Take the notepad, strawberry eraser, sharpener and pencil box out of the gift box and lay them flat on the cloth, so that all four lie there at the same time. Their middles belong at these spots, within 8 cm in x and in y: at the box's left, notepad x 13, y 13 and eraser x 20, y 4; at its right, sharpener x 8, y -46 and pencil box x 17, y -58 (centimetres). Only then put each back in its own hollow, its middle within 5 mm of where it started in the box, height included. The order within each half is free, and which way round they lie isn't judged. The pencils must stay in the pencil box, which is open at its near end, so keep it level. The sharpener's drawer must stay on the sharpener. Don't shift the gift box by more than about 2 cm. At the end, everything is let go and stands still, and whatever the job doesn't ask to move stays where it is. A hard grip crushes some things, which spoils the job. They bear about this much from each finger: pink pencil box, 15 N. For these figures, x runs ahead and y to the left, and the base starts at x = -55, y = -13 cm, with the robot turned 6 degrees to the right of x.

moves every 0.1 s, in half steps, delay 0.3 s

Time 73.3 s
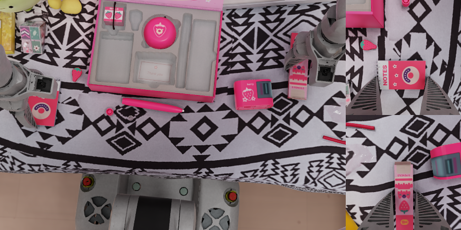C579 R581769334500600500400500508057e599656267 L413770314498600502493501400119e364633272 E500542

hold
R500502500498500500487 L500500500498500500460
R500502500498500500487 L500500500498500500460
R496500500500500500495 L500502502500500500460
L500502500500500500460
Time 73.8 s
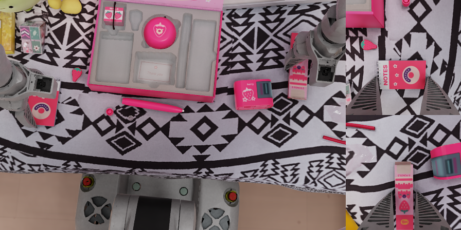C579 R581768334500600499400501508052e599656268 L413769314498600501492501400116e364633272 E500542

L500502500500500500460
hold
hold
hold
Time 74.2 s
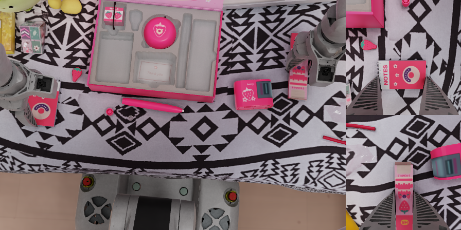C579 R581768334500600499400501507046e599656268 L413769314498600501492501400113e365633272 E500542

R498486500 L502488500
R496472500 L502476502
R492444503 L504450504
R490424501 L507430507
R468418505 L520420518
R450422507 L529420525
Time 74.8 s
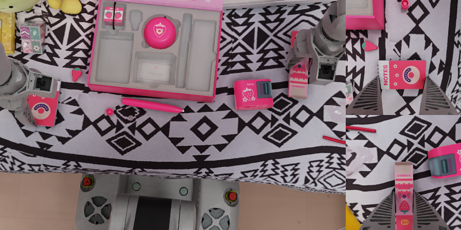C579 R580764334500600499400501508046e599654268 L413766314498600501492501400113e364632271 E500542

R427450513 L552442533
R409474515 L568464537
R389492511 L579484546500500500490
R378498510 L585498548
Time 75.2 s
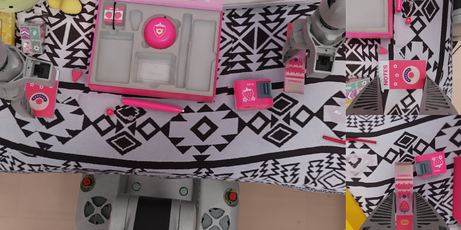C579 R572750334500600498400500508046e600648268 L418751317498600501492501400113e365627272 E500542

R374500508 L591506549
R372502507 L595508549
R376504504 L591510543498500502490
R380504504e439484554 L584508540
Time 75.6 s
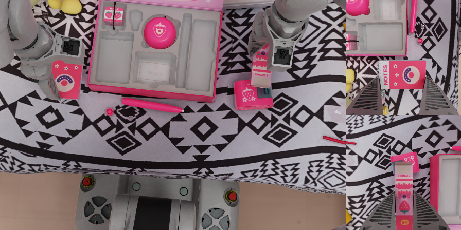C579 R550747337500600499400501509046e595647275 L435747328499600502493502400113e376624287 E500542

R400506504e444478548 L569510531
R419498514 L557510525
R447510509 L533520511
R470526501 L518528502
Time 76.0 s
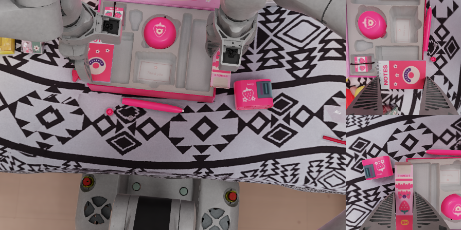C579 R527749337501600498400501508046e585646285 L452748338499600502493502400113e391626301 E500542

R486522497e485494510 L508522497
R492512497e493486507 L504508498
R493496507 Le506492503
R494496505 Le506492503
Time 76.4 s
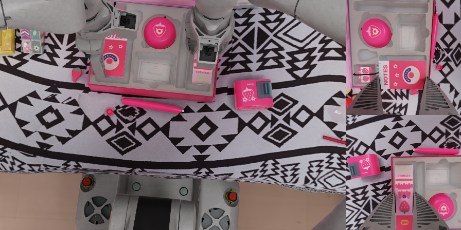C579 R518751338501600499400501508046e579645289 L458751341498600502494501400113e398629305 E500542

L502498504
hold
hold
hold
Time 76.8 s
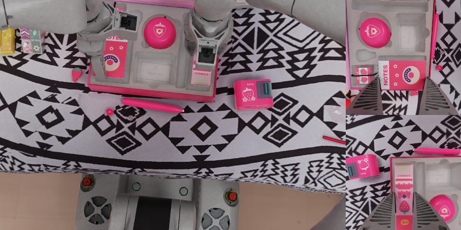C579 R518751339501600499400501508046e578644290 L459752341498600501494501400113e399628305 E500542

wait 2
R498504500 L500504502
R496508500 L500508502
R498514500 L500512502
R500516498e494488505 L500516500
R502514498e494482505 L500514500
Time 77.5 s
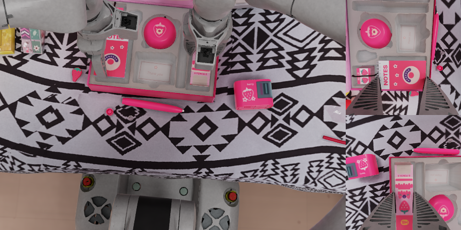C579 R517751339500600499400500508046e578644290 L459752341498600501494501400113e399628305 E500542

R497502506 L500512500
R498506504 L498510500e508494503
R502512500 L498510500e509494505
R502514500 L502504504
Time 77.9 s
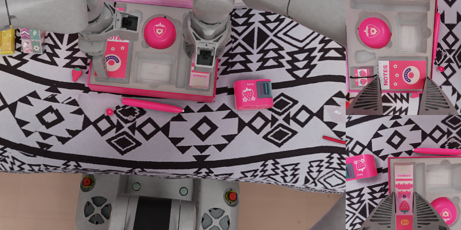C579 R517754338500600499400501508046e577643290 L459754341498600501494501400113e400629305 E500542

R502512500 L502504502
R502508498e498494502
R504506498e498492502
hold
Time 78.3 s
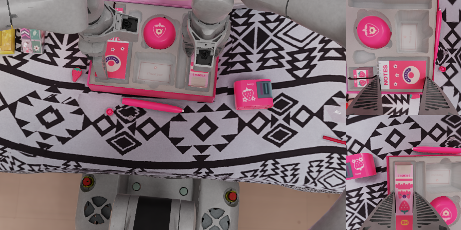C579 R516755339500600499400500508046e577643291 L459756341498600501493501400113e401629306 E500542

hold
hold
hold
R500500500500502500506 L500502498500498500514
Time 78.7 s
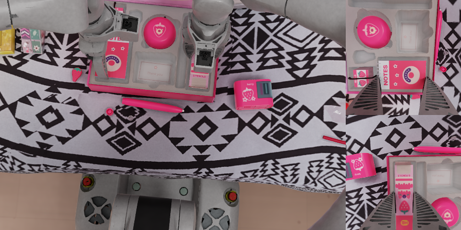C579 R517756339500600499400500508046e576642291 L459756342498600502493501400113e401629306 E500542

R500500500500502500506 L500500498500498500508
L500500500500500500507
hold
hold
hold
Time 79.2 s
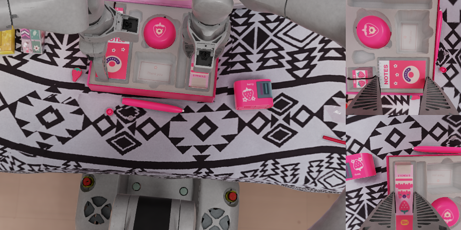C579 R517756339500600499400501508047e576642291 L459756341498600502494501400117e401629306 E500542

hold
R500490500 L500486500
R500478500 L500472500
R500468502 L498462502
R502464504 L500460502
R500478504 L500474500
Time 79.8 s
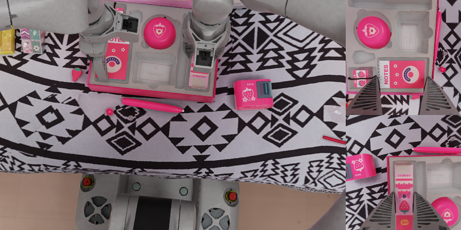C579 R517755338500600499400501509048e577641291 L459755341498600502493501400118e401628306 E500542

R500492504 L500490500
hold
hold
hold
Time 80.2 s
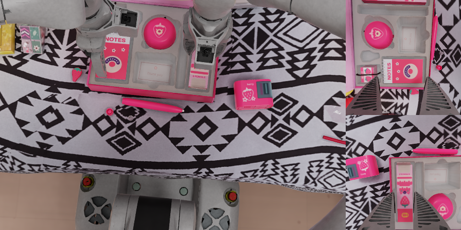C579 R517750338501600499400501509050e578639291 L459749342498600502493502400118e400625305 E500542

R508498495498508502540 L493500495498500496460
R515498490496518504540 L487500493497502492460
R530498483493534507529 L481500492496504484468
R544498476491546509511 L475500490498506480493
R555500470489556511505 L463502490497508474500
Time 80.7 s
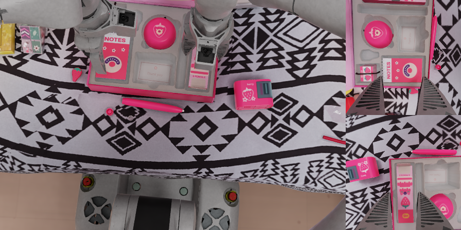C579 R518750337499600498401499513077e579639289 L458749341500600501494501400087e397625303 E500542

R559500468487562511500e567494443 L458504486495510468500
R561500468487562511500e564494437 L452504487494510464500
R556496474491562513500 L448506485494510464500
R558498472489562513500 L448514483495510466500
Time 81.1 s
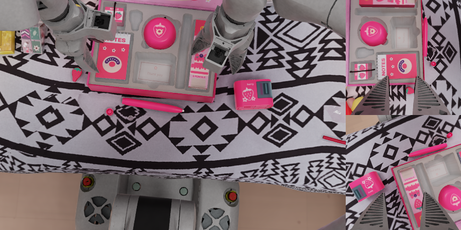C579 R525749332490599492411495545096e590639281 L453749338516599497488499401067e384626295 E500542

R559500468487562513500 L450518483495510470500
R557500470489562511500 L456532484495508474500
R557500470489562511500 L464544485496506476500
R552504473489556511500 L478548484497504486500
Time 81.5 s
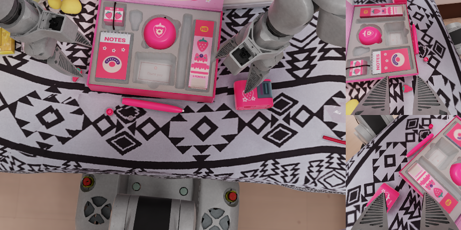C579 R536749325477597490439494579096e602639267 L444750335539592491480499402067e371630282 E500542

R548512475491550511500 L489548487497502494500
R534524483495536507500 L497536494
R525532489496524504500 L498528496
R511524493496512502500 L502516498
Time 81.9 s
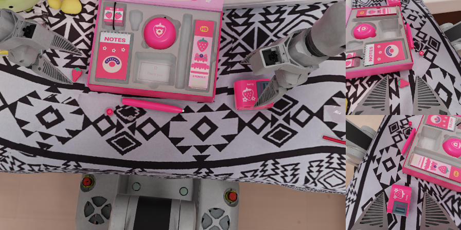C579 R546749319465594494476498597096e609642252 L437758333550586488477500403067e370635281 E500542

R507514493 L502508498
R504506496
R502506498
R502506498
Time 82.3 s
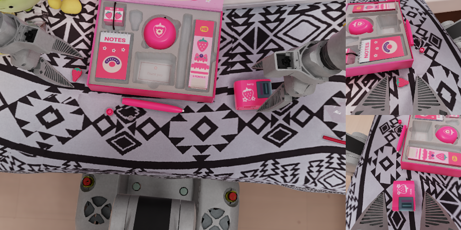C579 R550752317462592497491499600096e611644245 L437762332550585487476499403067e371637283 E500542

R502506498
R502504498
hold
hold
hold
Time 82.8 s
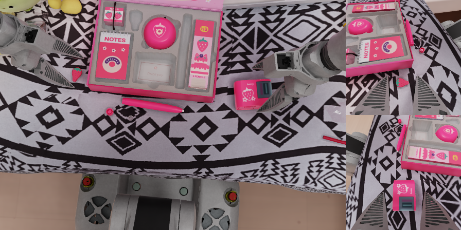C579 R550753317462592497491500600096e611644245 L437762332551585487476500403067e371638283 E500542

R502508500 L500508502500502498500
R504514500 L500514502
R502512500 L500514500
R500510500 L502512500
R498510500 L502512500
R498510498 L500510498
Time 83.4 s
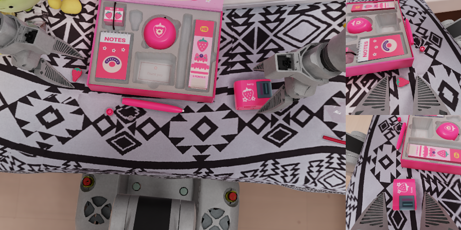C579 R551755317462592497492500600096e611644245 L437764332551585487475500403067e372639284 E500542

R498510498 L500510498
R498510500e499488508 L500510500
R500510500e499486508 L500510500
R499494514 L500506500
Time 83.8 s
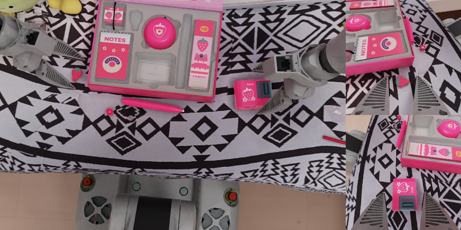C579 R551757317462592497492500600096e611645246 L437766332551585487475500403067e373640285 E500542

R497492510
R496496504
R498496504
R498496504
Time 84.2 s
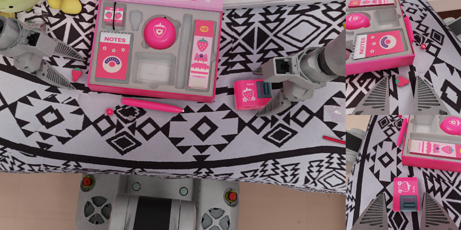C579 R551759316462592496492500600096e611644247 L437768332551585487475500403067e373641285 E500542

hold
hold
hold
hold
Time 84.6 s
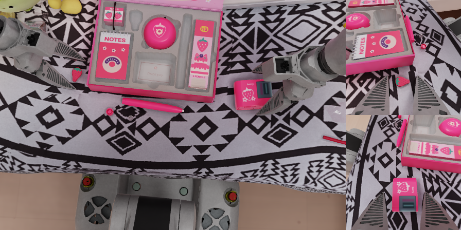C579 R551758317462592497491500600096e611643247 L437768332551585487475500403067e373641285 E500542

R500500500500502500495 L500500500500500500495
R500500500500502500495 L500500500500500500495
R500502500500502500491 L500500500500500500491
R502502500500500500491 L500500500500500500491
R502502498500500500491 L502500500500500500491
R500502498500500500491 L502500500500500500491
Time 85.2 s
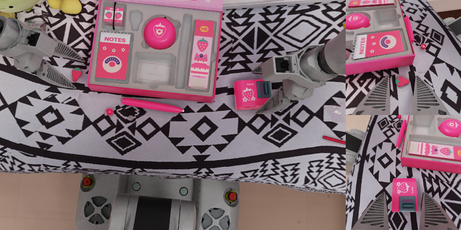C579 R551758317462592497492500600090e611643247 L437768332551585487475500403061e373641285 E500542

R500502500500500500491 L500500500500500500491
R500500500500500500491 L500500500500500500491
R500500500500500500491 L500500500500500500491
R500502500500500500491 L500500500500500500491
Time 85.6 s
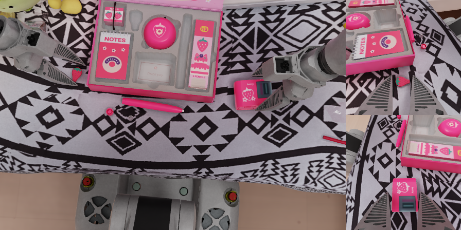C579 R551758317462592497492500600074e611643247 L437768332551585487475500403045e373641285 E500542

R500500500500500500491 L500500500500500500491
R500500500500500500491 L500500500500500500491
R500500500500500500495 L500500500500500500495
R500500500500500498495 L500500500500500500495
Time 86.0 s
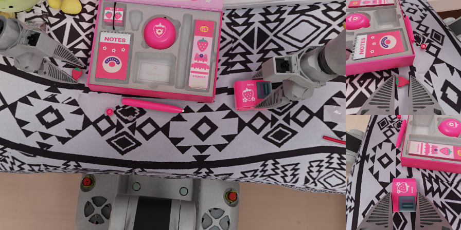C579 R551758317462592497492500600063e611643247 L437768332551585487475500403035e373641285 E500542

R500500500500500498495 L500500500500500500495
R502500502500500500506 L500502500500500500506
R500486502 L500488502
R496472500 L500476502
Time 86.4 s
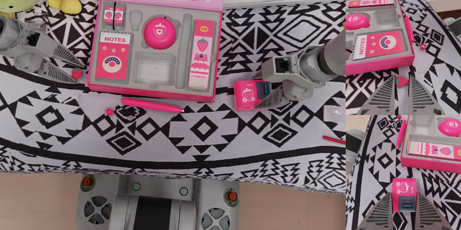C579 R551758317462592497492500600063e611643247 L437768332551585487475500403035e373641285 E500542

R492442503 L502452504
R489418507 L505434508
R468414517504502500500 L514422519500496500500
R446418521504504500500 L521420526
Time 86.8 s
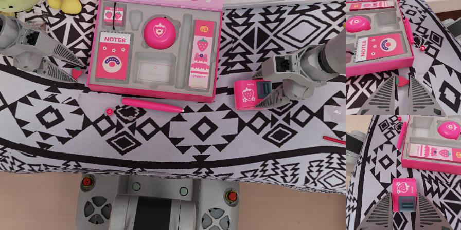C579 R550754316462592496492500600063e611642246 L437765332551585487475500403035e372639284 E500542

R424446522502506500500 L538440538502494500500
R408472525504504500500 L553460551502494500500
R394492523504504500500 L568482559500494500500
R383502520502504500500 L575494567500492502500
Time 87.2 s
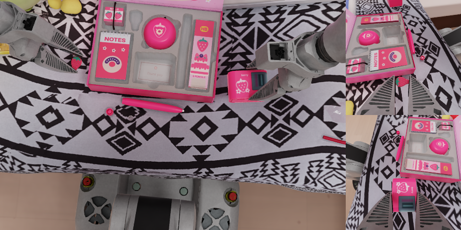C579 R542739319462592499494499600063e611638247 L441750336552585488477500403035e371633282 E500542

R379508518500504498500 L581502570500490502500
R377508518500504498500 L586502572498490500500
R385510516500504498500e438524587 L579504566498492500500
R389510515502504498500e434536579 L574506561500492502500
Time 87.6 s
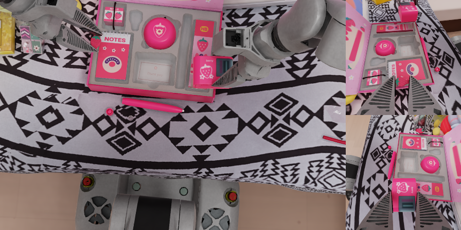C579 R520736326461592504499496600063e605635261 L455746348552585491483501402035e378632290 E500542

R410520503 L561508548500494502500
R428518501498502498500 L550508539498494500500
R452522503 L531518525
R472532499 L517528510
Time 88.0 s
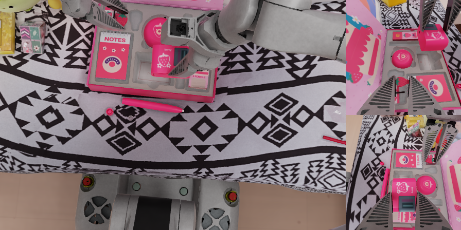C579 R497736331462592507503493600063e594637278 L470747361553585494489500401035e390634300 E500542

R488522497 L508520503
R494508497 L504506502e500514500
R498502498 Le496510498
L494508497
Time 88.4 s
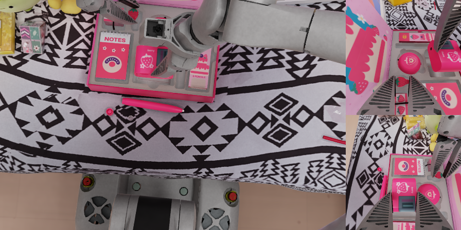C579 R489740332463592507504494600063e587641284 L475750365552585495491499400035e397637304 E500542

L494506497
L496504498
L496502500
hold
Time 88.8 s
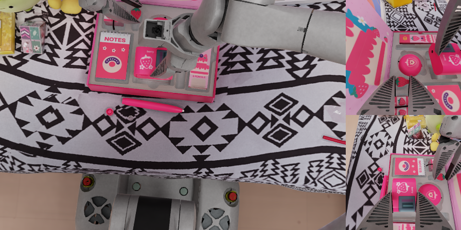C579 R489741332463592507504494600063e586641284 L476750366553584495491500400035e397638304 E500542

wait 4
R496502500 L498504500
R494504503 L498508500
R496506502 L498512502
R498510500 L500514502
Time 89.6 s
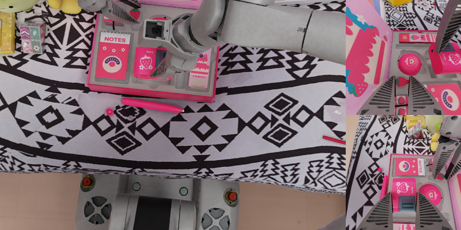C579 R488741332462592507504494600063e586641285 L476750365553585495491499400035e397638304 E500542

R500514500 L504514500
R500518502 L504514500
R502522500 L504508502
R502522500 L504504502
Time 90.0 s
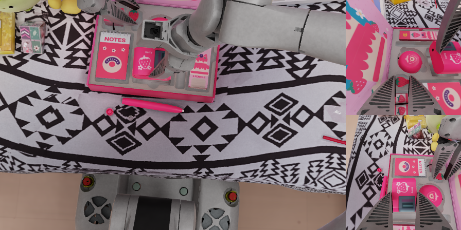C579 R487742332462592507504494600063e586642285 L475753366553585495492499400035e397639304 E500542

R502522500
R500514500
R500514498
R502518500
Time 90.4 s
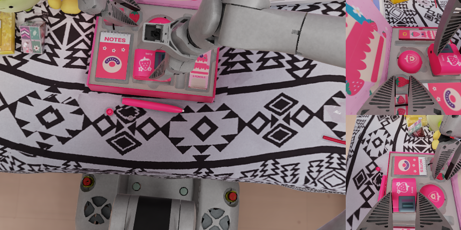C579 R488746332462592507504494600063e585644285 L475754365553585494491499400035e398640304 E500542

R502522500
R500516500
R500516500
R502516500
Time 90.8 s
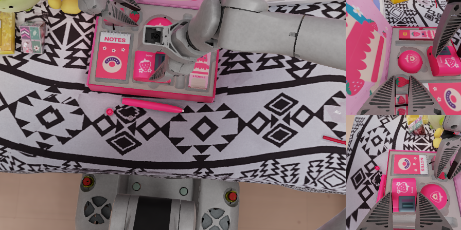C579 R487749332462592507504494600063e585646285 L475754366553585495491499400035e398640304 E500542

R502514500
R502512500
R502510500e502514496
R502510500e502516496
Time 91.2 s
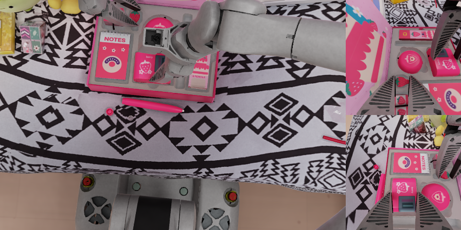C579 R487752332462592507504494600063e585647285 L475754366553585495491499400035e398640304 E500542

R502512498
R502510498
R502504500
hold
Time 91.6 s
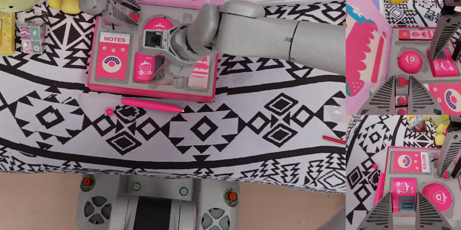C579 R487754332462592507504494600063e584650284 L475754366553585495491499400035e398640304 E500542

hold
hold
R500500500500502500514 L500500500500498500514
R500500500500502500506 L500500500500498500506
hold
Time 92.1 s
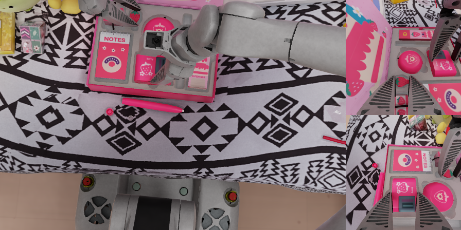C579 R488755332462592507504494600063e584650284 L475754366553585495491499400035e398640304 E500542

hold
hold
hold
hold
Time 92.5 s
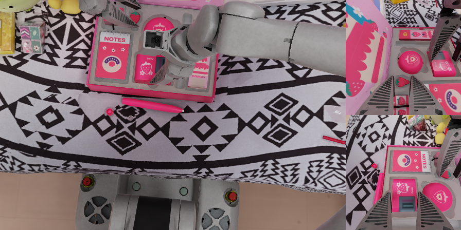C579 R487755332462592507505494600069e584650284 L476754366553585495492500400042e398640304 E500542

R502484500 L500486500
R502470500 L500474500
R506444501 L500448500
R510424499 L498428498
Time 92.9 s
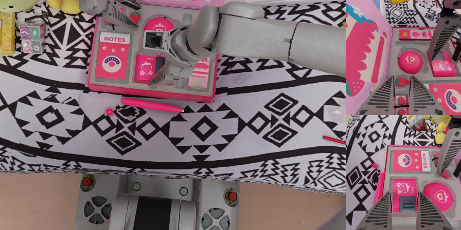C579 R487755332462592507505494600069e585650284 L475754366553585495492500400041e397640304 E500542

R529426487 L483422490
R546436473 L470426479
R546452473e544484461 L468446479
R538466480e537494464 L472462483
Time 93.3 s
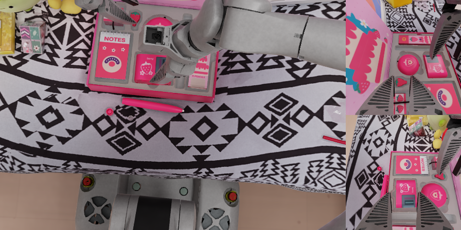C579 R489744330462592507505495600069e587645283 L474744364552585495492499400041e393635302 E500542

R523486490 L485480489
R510496497 L496492496
R502496504
R502496504
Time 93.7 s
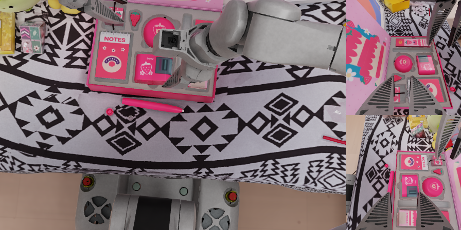C579 R496735324462592507505495600069e594641277 L469735361553585496492500400041e386629297 E500542

R502496504
R500498504
R500498504
hold
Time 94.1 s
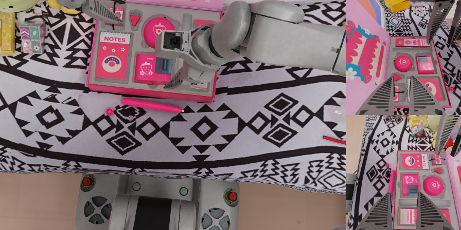C579 R497735324462592507505495600069e595641276 L468735360553585496492500400041e385629297 E500542

hold
hold
hold
hold
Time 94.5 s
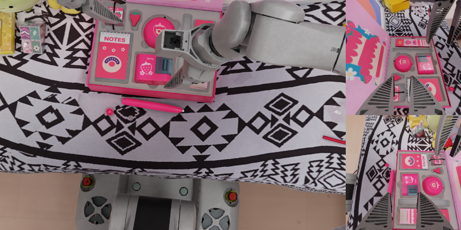C579 R497735324462592507505494600069e595641276 L468734360553585495492500400041e385629297 E500542

hold
hold
hold
hold
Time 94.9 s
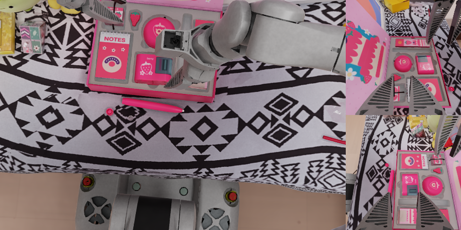C579 R497735324462592507505494600069e595641276 L468734360553585495492500400041e385629297 E500542

done
